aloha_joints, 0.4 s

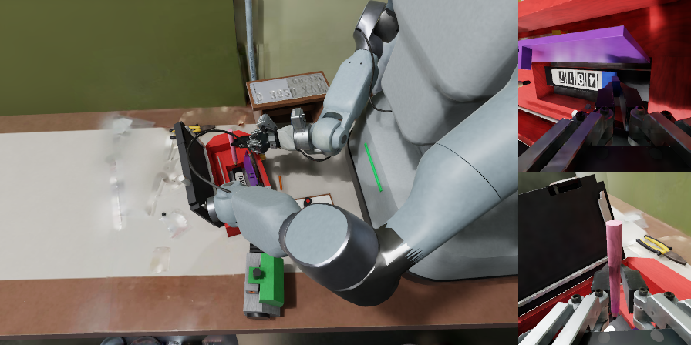R joints -68 66 -26 88 31 25 62, 417 -161 168, 91 -26 -33, -31 -94 -12, 13. L joints 8 -68 79 -61 35 -28 18, 392 -23 41, -9 -49 -87, -18 86 -47, 7. Camera 379 439 911, -3 -54 -84, -100 8 -1
[0.142, -1.191, 1.381, -1.064, 0.607, -0.480, 0.317, 0.07, -1.184, 1.156, -0.456, 1.529, 0.544, 0.441, 1.085, 0.13]

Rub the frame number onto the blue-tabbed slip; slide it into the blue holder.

[0.051, -1.091, 1.356, -1.278, 0.531, -0.440, 0.445, 0.00, -1.185, 1.156, -0.456, 1.529, 0.544, 0.441, 1.085, 0.00]
